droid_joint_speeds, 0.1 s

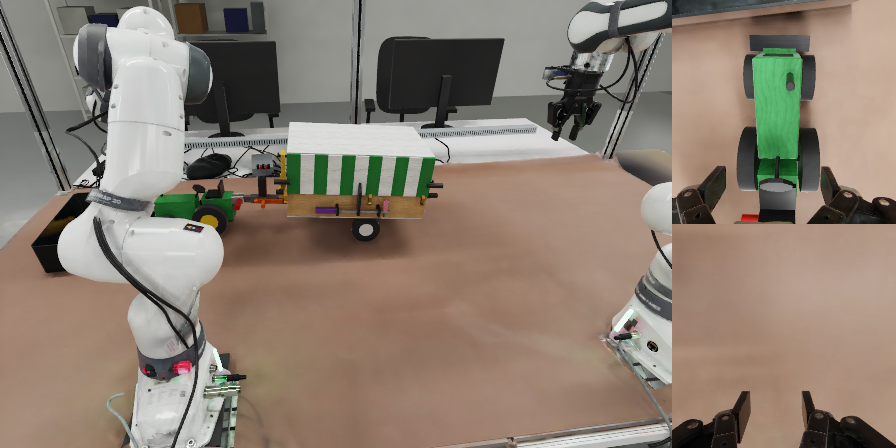R joints -16 -32 19 -135 11 106 -2, 399 -472 364, 0 0 -100, 3 -100 0, 46. L joints -14 29 33 -94 -33 111 -55, 639 634 191, -2 -25 -97, 100 -4 -1, 81. Camera -546 287 723, 84 -11 -53, -13 -99 1

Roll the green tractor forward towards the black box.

[0.00, 0.00, 0.00, 0.00, 0.00, 0.00, 0.00, 0.46, 0.00, 0.00, 0.00, 0.00, 0.00, 0.00, 0.00, 0.04]
